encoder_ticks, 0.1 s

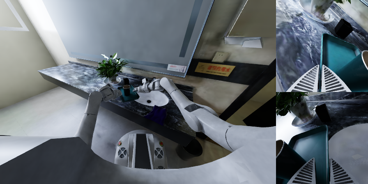R joints -48 -9 -23 -74 51 -56 -4, 469 64 76, 57 58 -58, 38 -81 -44, 33. L joints 78 9 0 -113 -70 47 57, 408 228 77, 78 2 -63, 36 -83 42, 5. Base. Camera -230 24 569, 81 1 -58, 1 -100 0
1500,1943,1785,1200,2630,1409,2000,33,2939,2151,2042,757,1249,2587,2694,5,0,0,2048

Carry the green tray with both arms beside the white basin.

1600,1943,1740,1319,2609,1426,2106,34,2958,2097,2026,747,1331,2540,2721,0,0,0,2048
